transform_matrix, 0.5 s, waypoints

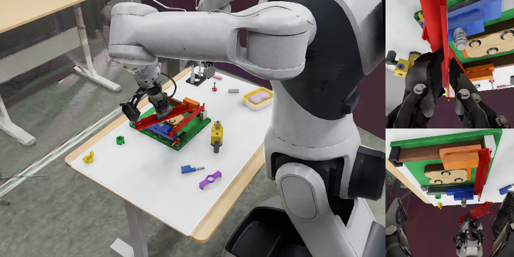R 436 -152 165, 5 37 -93, -99 15 1, 108. L 414 90 134, -11 -22 -97, 91 -40 -1, 3. Camera -219 846 883, 43 -64 -64, -83 -56 0
right matrix: -0.146 -0.988 0.050 0.436 -0.915 0.154 0.374 -0.152 -0.377 0.009 -0.926 0.165; gripper: 0.108
left matrix: 0.389 0.915 -0.110 0.414 0.887 -0.404 -0.225 0.090 -0.250 -0.010 -0.968 0.134; gripper: 0.003

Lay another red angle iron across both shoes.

right gripper: 0.109
left matrix: 0.163 0.986 -0.045 0.456 0.955 -0.169 -0.244 0.028 -0.248 -0.003 -0.969 0.134; gripper: 0.000
